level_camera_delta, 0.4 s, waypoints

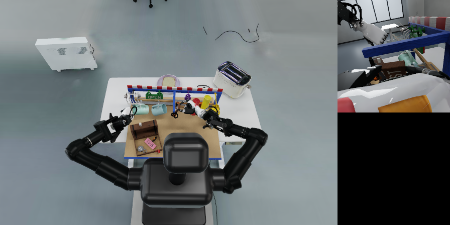R 72 1014 637, -99 7 11, 12 18 98, 38, tips -45 115 189, -51 179 199, -51 123 149, -71 125 142, -93 128 136. L -299 1090 569, -50 86 -12, 37 34 86, 60, tips -1 124 173, 2 205 183, 17 140 131, 32 150 122, 53 158 115. Camera 1299, 0 86 51, 100 0 0

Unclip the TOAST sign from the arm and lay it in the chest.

R489487501501494466462t500500500i500500500 L500499500500500500505t500501500i500499500l500500500
